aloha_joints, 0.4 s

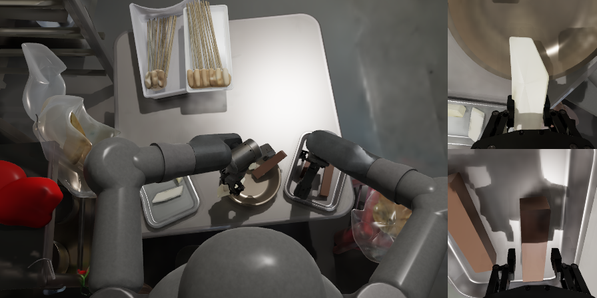R joints 74 37 -117 -77 -25 -12 49, 447 -240 37, 13 -5 -99, 41 91 1, 42. L joints -86 3 124 -76 -134 61 33, 350 30 99, -9 13 -99, -81 -59 -1, 30. Camera 78 29 1347, 30 1 -95, 0 -100 -1
[-1.502, 0.057, 2.156, -1.335, -2.345, 1.062, 0.568, 0.43, 1.296, 0.638, -2.039, -1.344, -0.442, -0.206, 0.850, 0.61]

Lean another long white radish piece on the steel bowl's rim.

[-1.463, 0.033, 2.191, -1.298, -2.301, 1.037, 0.510, 0.37, 1.259, 0.610, -2.048, -1.298, -0.459, -0.205, 0.816, 0.52]
